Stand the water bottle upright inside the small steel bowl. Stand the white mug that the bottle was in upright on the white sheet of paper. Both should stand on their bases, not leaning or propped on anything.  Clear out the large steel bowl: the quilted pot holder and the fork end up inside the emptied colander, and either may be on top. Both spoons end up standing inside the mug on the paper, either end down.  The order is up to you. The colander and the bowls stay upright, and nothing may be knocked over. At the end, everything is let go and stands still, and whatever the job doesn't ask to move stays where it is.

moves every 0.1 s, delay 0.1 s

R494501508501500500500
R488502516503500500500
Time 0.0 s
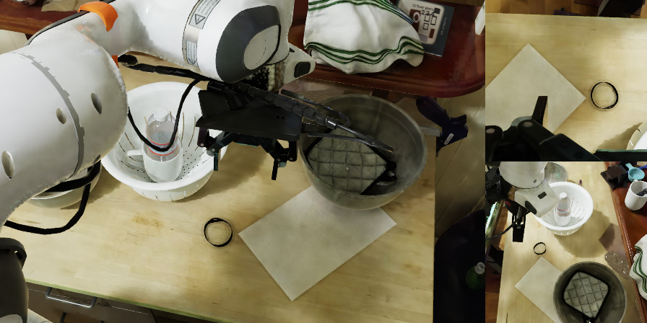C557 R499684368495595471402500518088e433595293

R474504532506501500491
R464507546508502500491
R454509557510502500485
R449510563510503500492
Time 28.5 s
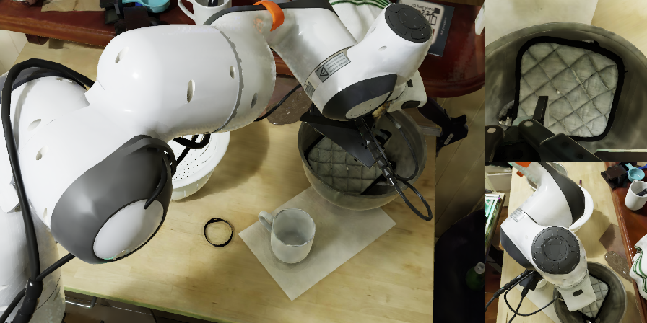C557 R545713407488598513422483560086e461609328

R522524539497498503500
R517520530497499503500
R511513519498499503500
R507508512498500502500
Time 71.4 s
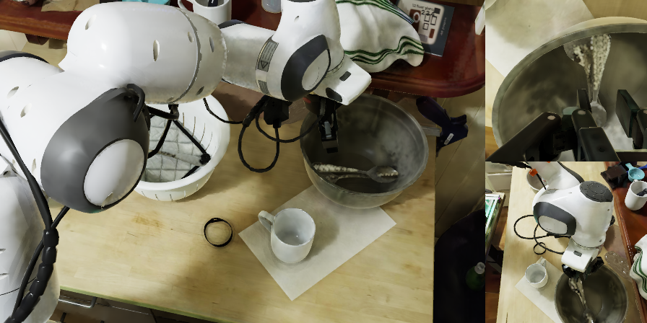C557 R545723407524596488503511599028e452610337

R522528507
R513516508
R506507509502500502500
R502502509502500503500
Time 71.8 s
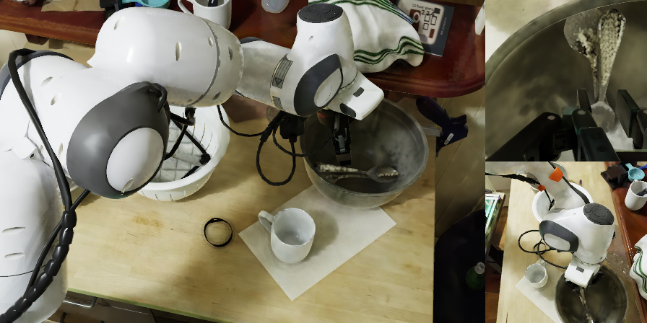C557 R550729407525596487503513599028e455614342

R500501508502500503500
R499501507502500503500
R499502506502500503500
R499502504501500503500
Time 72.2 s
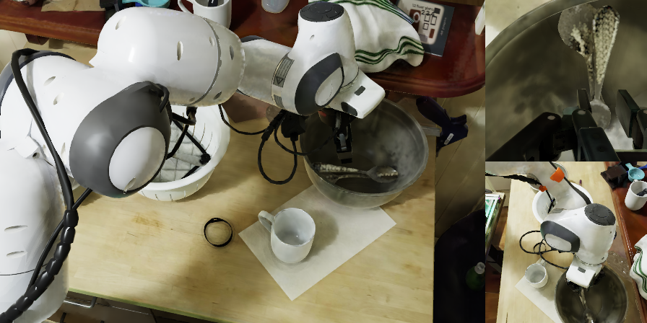C557 R550729408524596489502511599028e455615343

R500502502
hold
hold
R498500499
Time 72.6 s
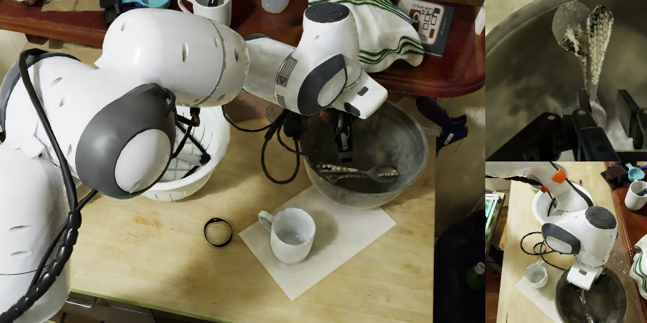C557 R551730409522597489502510599028e456615343

R498499499
hold
hold
hold
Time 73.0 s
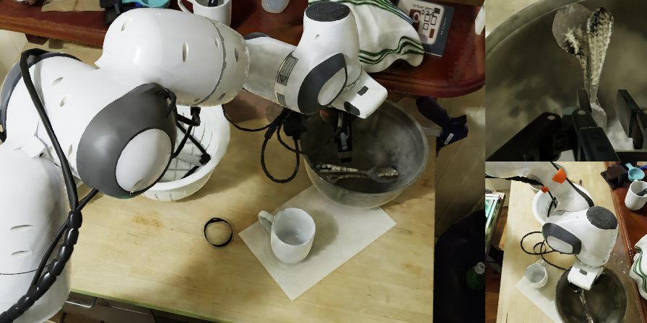C557 R550730409522597489502511599028e457616344

R502510500
R505520500500499500500
R507529500
R511535501501498499500
R512532502
R512527503502499498500
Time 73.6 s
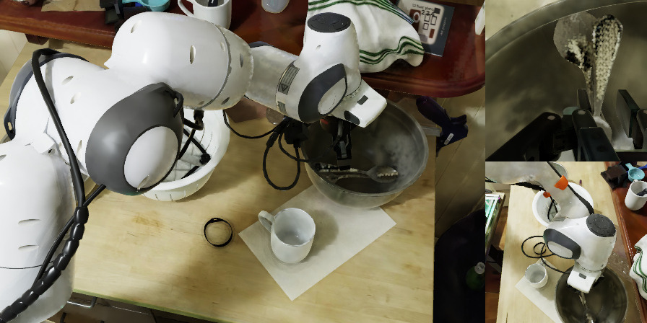C557 R551739408521597488501512599028e458619346

R510520503
R508515504
R507508504
R506504505
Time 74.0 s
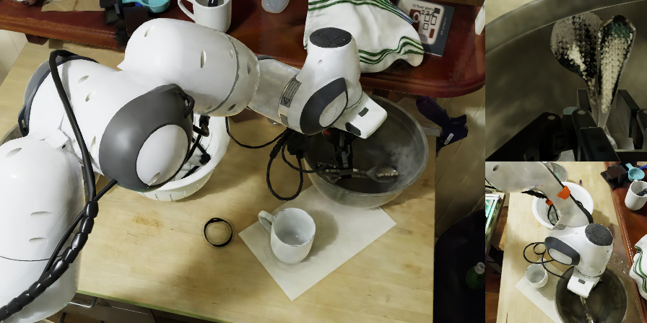C557 R553744407521597488502512599028e460622348

R505502505
R504501504
R504502504
R504502503
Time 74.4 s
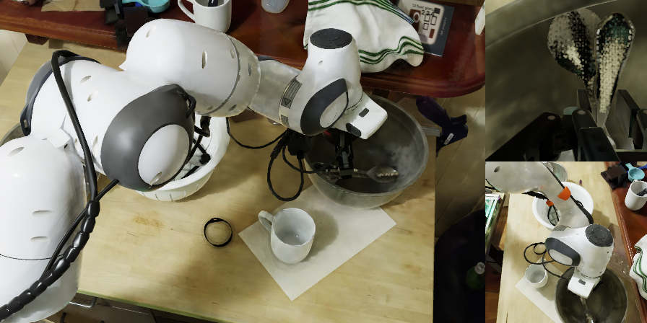C557 R553744408521597488501512599028e460622348

R503502502501499499472
R502502501501499499472
R501501501500499500474
R500500500500500500483
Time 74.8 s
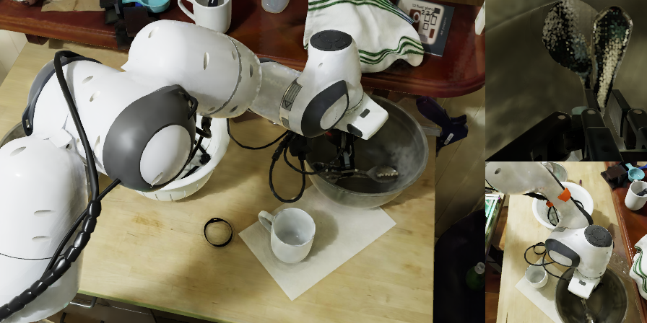C557 R554744409522597490501511599012e460622348

R499500500500500500488
R499500500500500500489
R499500500500500500489
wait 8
R499489499
R499478499
R499458499
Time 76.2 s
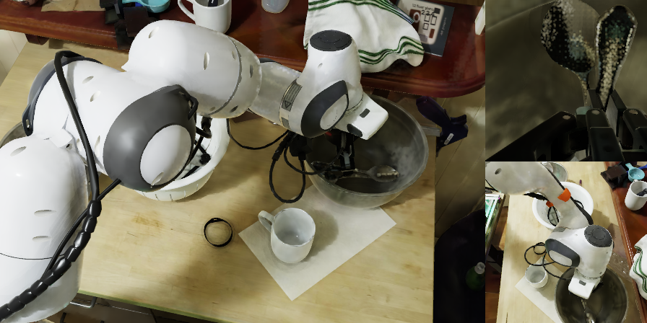C557 R554744409522597490500510599011e460621348

R499439498
R497425495
R496418491498500502490
R488421483499502508490
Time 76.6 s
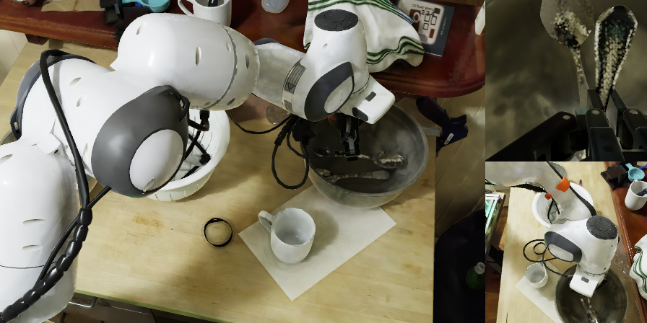C557 R554725410521597492501508600011e458616342

R481427476501504514490
R471438466503507523490
R464447461506509530490
R460454457507509535490
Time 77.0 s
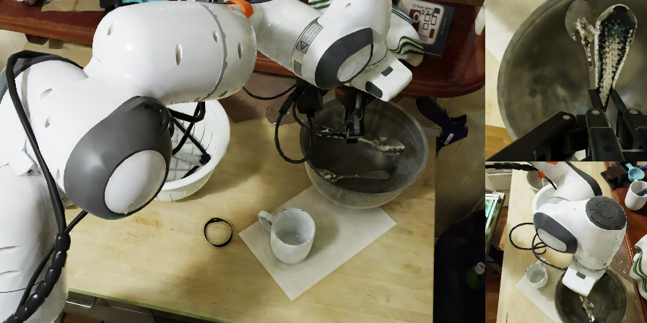C557 R546707402498600495507505600011e458610333

R459459458508510537490
R457461460509510537490
R457462462509510537490
R455466461508510536490
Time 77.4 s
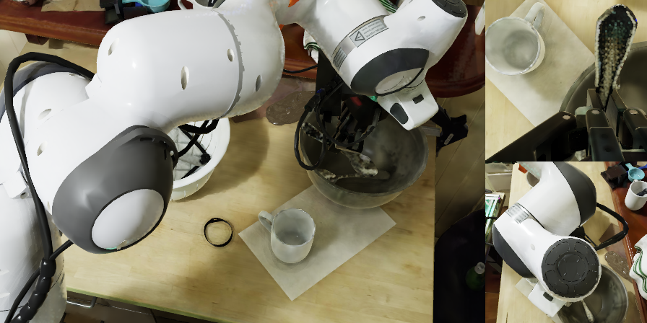C557 R536698391464593505516501599011e460607326

R454470460508510536490
R456485461506508529490
R458499461505506523490
R461514466502504514490
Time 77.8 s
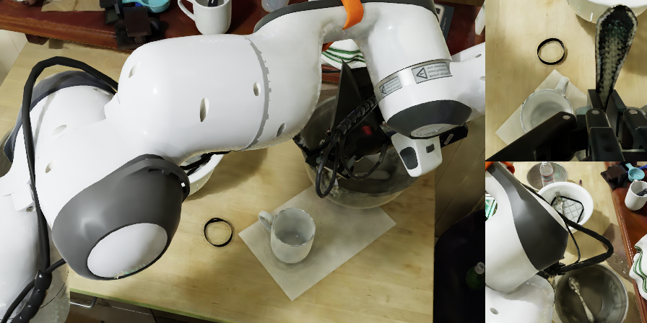C557 R524695378437576516524499597011e463606321

R462521470501503509490
R468518478500502505490
R475514483
R483505488
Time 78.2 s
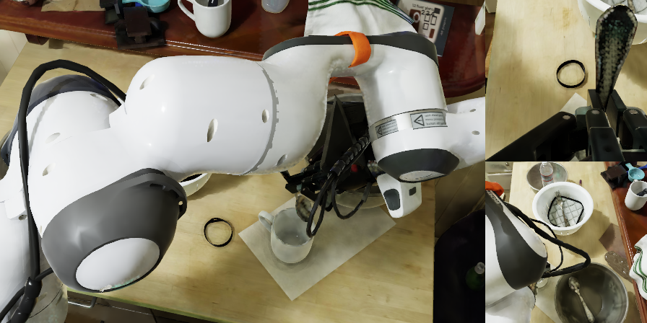C557 R516702372432571517525500597011e463605319

R489499492
R492496495
R495495496
R495495496
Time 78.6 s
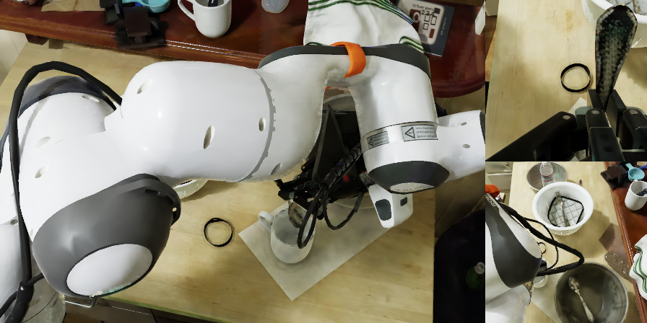C557 R515702371432571518525500597011e461604318

R495496496
R496497496
R497497496
R499499496
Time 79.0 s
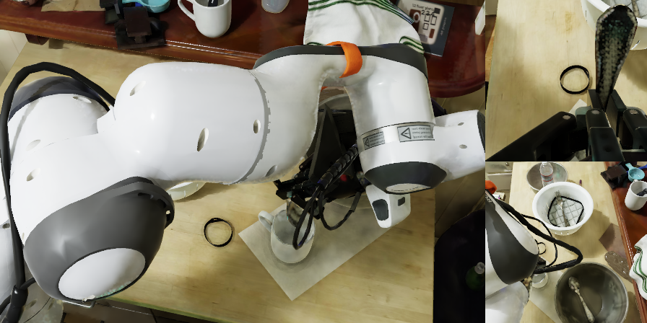C557 R514701371432571519526498597011e460604316

R500500497
hold
hold
hold
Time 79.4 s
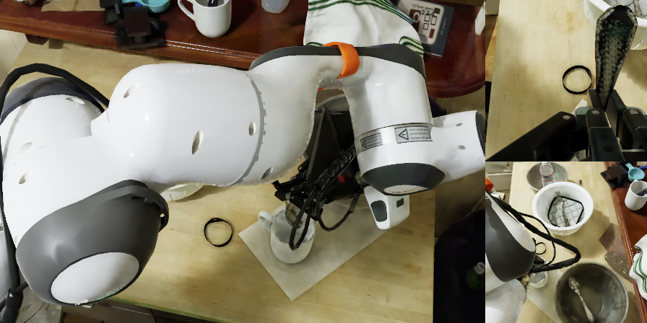C557 R514701370433572518526500596011e459603316

hold
hold
hold
R501511499
R501521498
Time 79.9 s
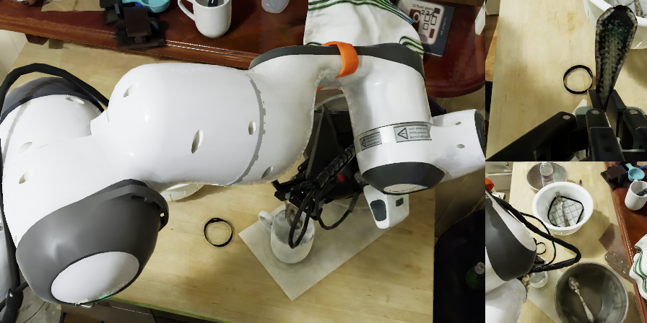C557 R514702370433572518527500596011e460603316

R500535498
R500546498
R500551500
R500553502502498501490
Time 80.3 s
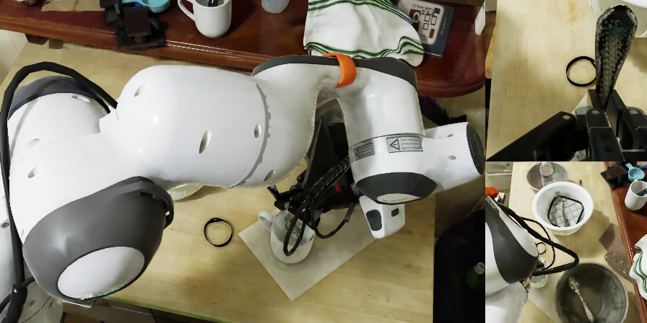C557 R514713368434573517528503596011e462605319

R500547505503498501490
R500540506504499501490
R501531507505499501490
R501525506505499501490
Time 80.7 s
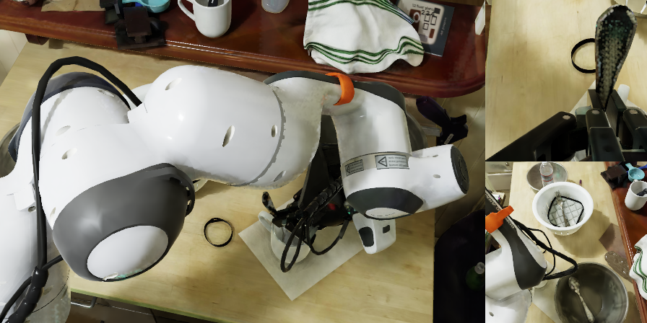C557 R513724368434573516527504596011e464608322

R501516506505499501490
R501510506505499501490
R501505506505499501490
R501504506505499501490
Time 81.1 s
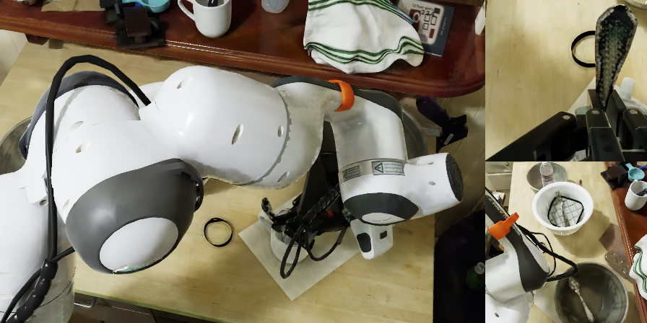C557 R513727368434573516527504596011e466609324

R501503506505500501490
R501503506505500501490
R501504505504500501519
R501504502502500501519
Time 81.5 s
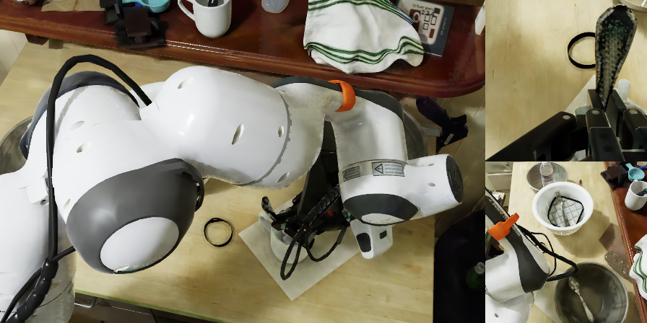C557 R513727370433572518527500596015e466609324

R501503501501500501518
R501501501500500501511
hold
R502499501
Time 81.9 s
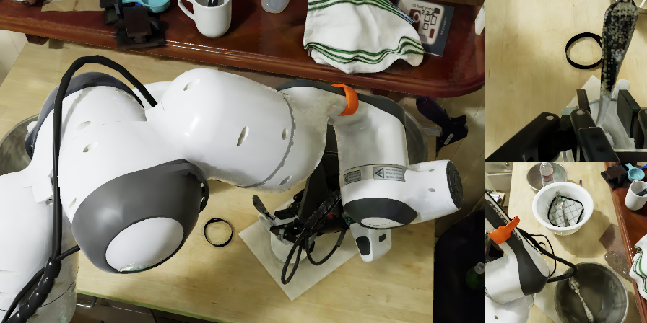C557 R513728370433572519527500596030e467610325

R502498501
hold
hold
hold
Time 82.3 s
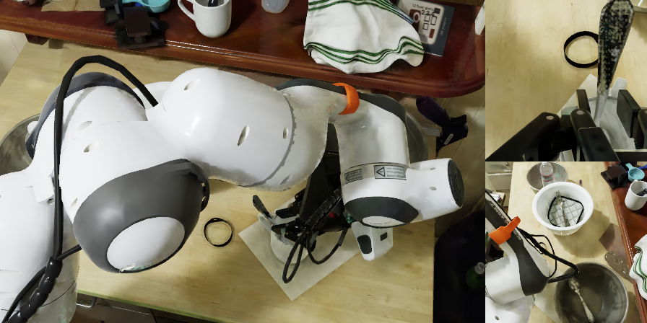C557 R514728370433572519526500596030e467610325

R498499499
R498499499
R498499499
hold
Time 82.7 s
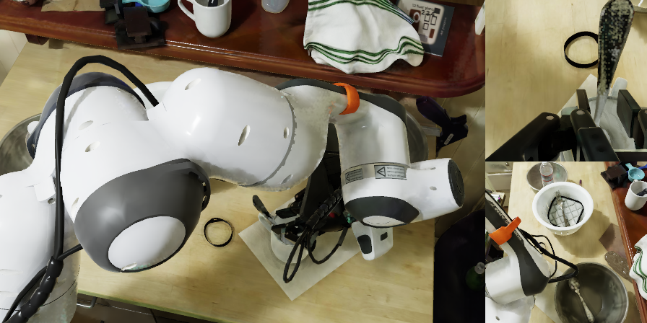C557 R514728370433572518526500596030e467610325

hold
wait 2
R508491497
R516482495
R527465496
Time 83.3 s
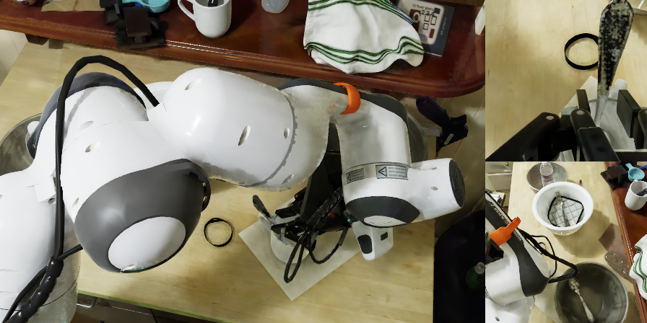C557 R516725370432571519527499596030e468610324

R535452498
R537446509498497494500
R535446519497495490500
R531464530497490480500
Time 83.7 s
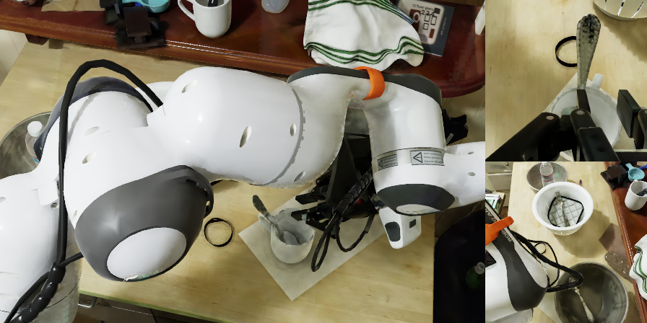C557 R527710373436574519525496597030e467609324

R527479536496486471500
R524495539496483465500
R522502541497482461500
R522506540498481460500
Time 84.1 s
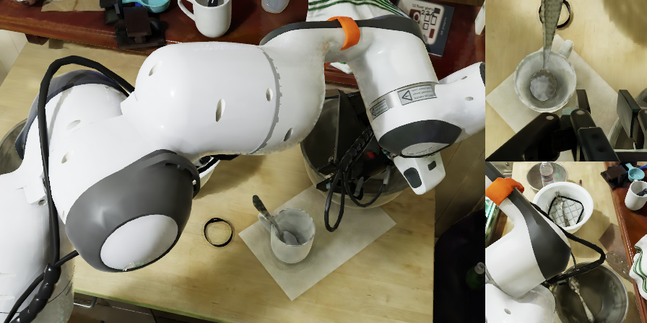C557 R535707384457590509509495599030e463608325

R520509536499481460500
R520516534500482461500
R520522533501482462500
R518534529501484469500
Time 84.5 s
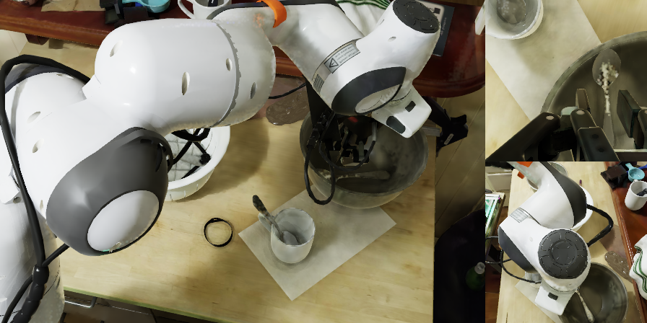C557 R545712399500600503486497599030e457607328

R515543525501487476500
R513549517500491485500
R514552512500495491500
R512544508499497494500
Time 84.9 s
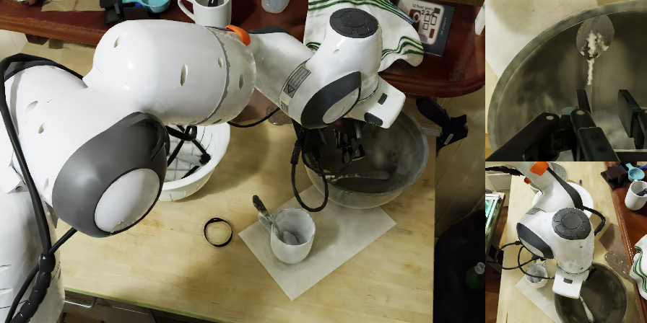C557 R548724404514599503479500598030e457609332

R510534507500497496500
R507519507501498497500
R505507507502498498500
R503499507502498498500
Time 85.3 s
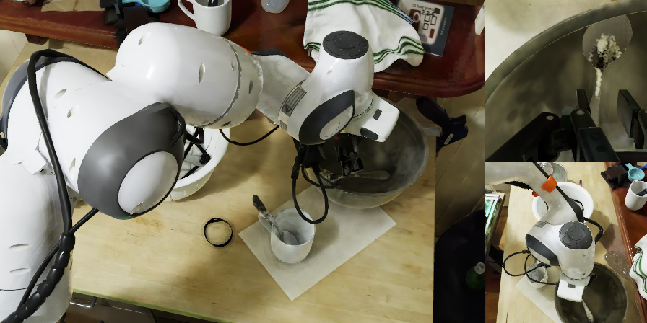C557 R551734404516599501478502598030e459613337

R502497507502498499500
R501497506502498499500
R500499505
R499500504
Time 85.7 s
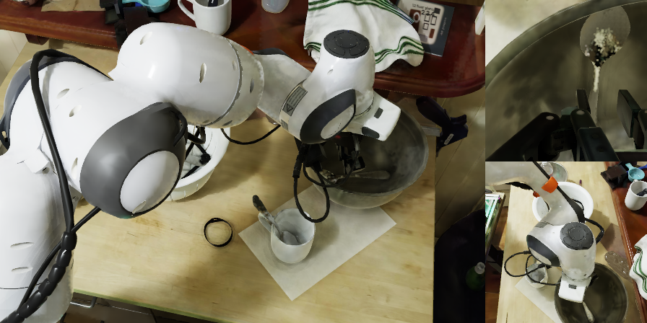C557 R551733405516599502478501598030e459613337

R499500502
hold
hold
R499501498
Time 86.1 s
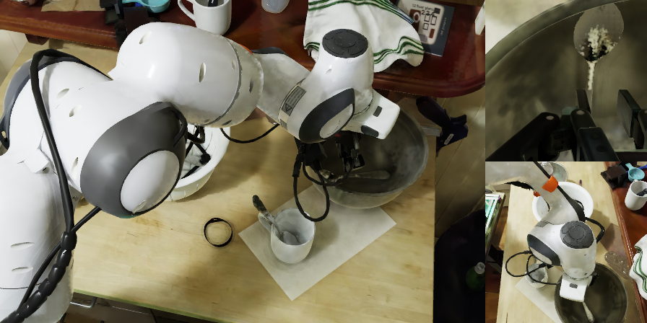C557 R551733406517599503477501597030e459613337

R499501498
R499501499
hold
hold
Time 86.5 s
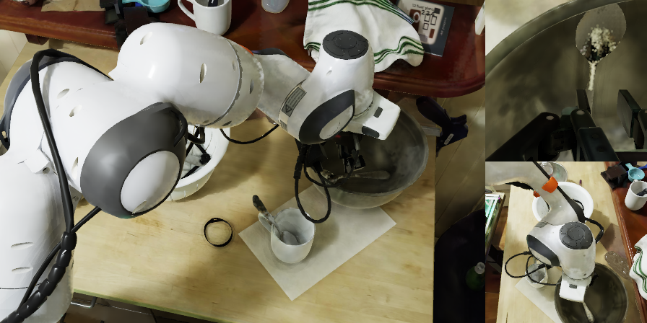C557 R551733406517599503477501597030e460613338

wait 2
R501510500
R503521500500501500500
R505530500500502500500
R507535500
R508532501
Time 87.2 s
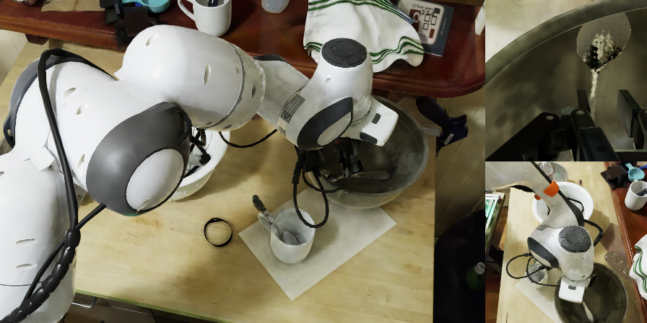C557 R551739405516599504478500598030e461615339

R507526502
R507519504
R507514505
R507507505
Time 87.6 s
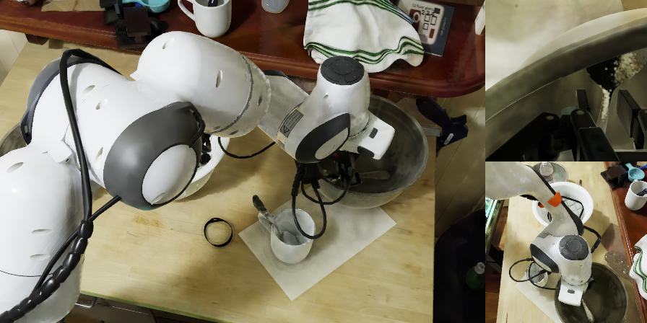C557 R552747405516599503479500598030e463618342

R507504505
R506501505
R506500505
R505500505
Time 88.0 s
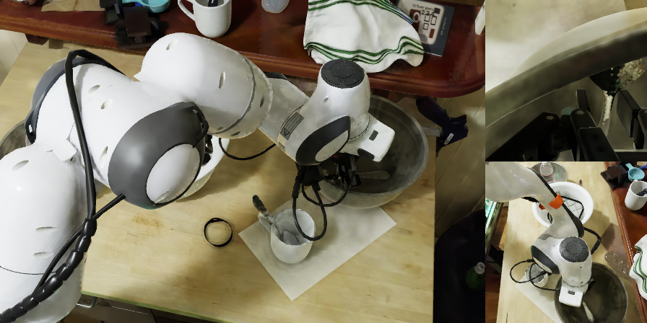C557 R552747405517599503479500598030e464619343

R505500505
R504501504500501500470
R503502502500501500470
R501502500499501500472
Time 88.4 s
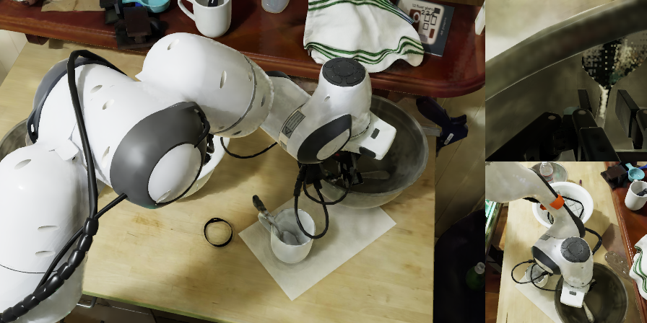C557 R554748406517598504479500598014e464620343

R500501500499500500481
R499499499500500500491
R499499499500500500492
R499499499500500500492
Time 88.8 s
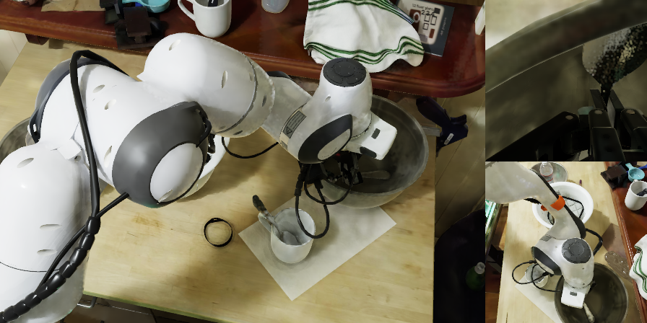C557 R554747406517598504479500598008e463619343

R499499499500500500492
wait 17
R499488499
R499476499
R498456499
R498439498
R498428496499501501492
R498423496
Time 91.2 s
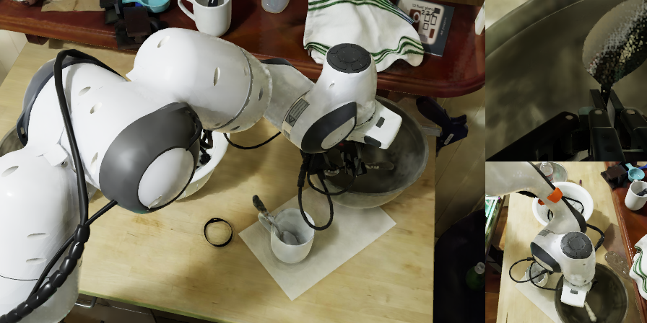C557 R554731406516599505477499597008e461614337

R492426492499505506492
R488430488499507511492
R479440480499511520492
R473448475499515528492
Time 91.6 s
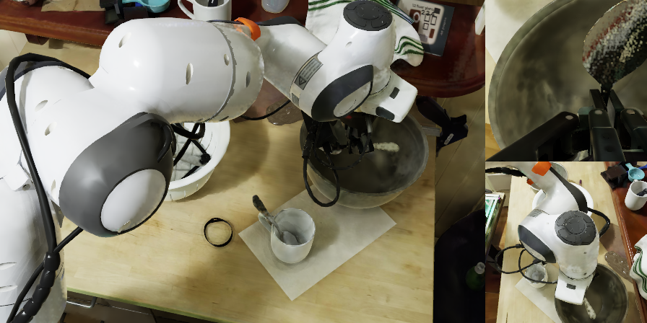C557 R548710401502600503483497599008e458607329

R470457472500518533492
R470463471501519535492
R470467473501519536492
R469468474501519537492
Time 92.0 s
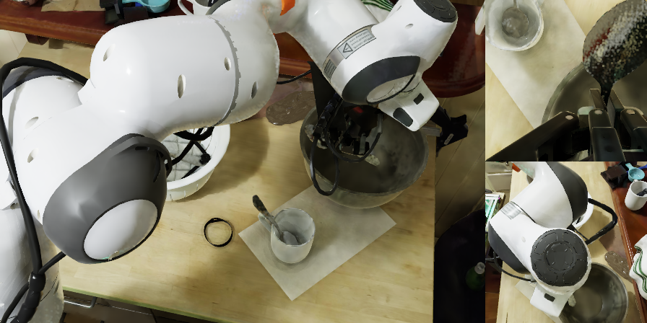C557 R537699390471595506500494600008e459606323

R469472474500519536492
R469477474500519536492
R471495475499516529492
R472511475498513524492
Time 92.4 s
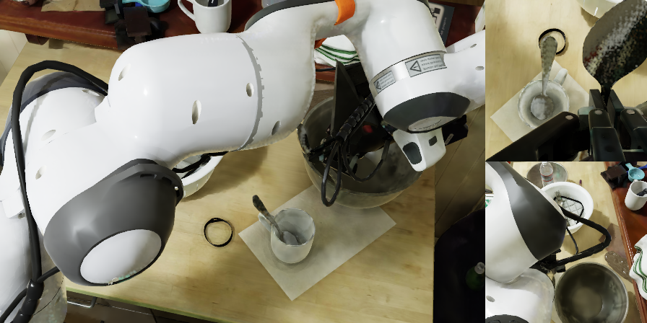C557 R525690379440578515518495598008e462606320

R475527480498509515492
R475535484498506509492
R481532490499504504492
R487526494500503501492
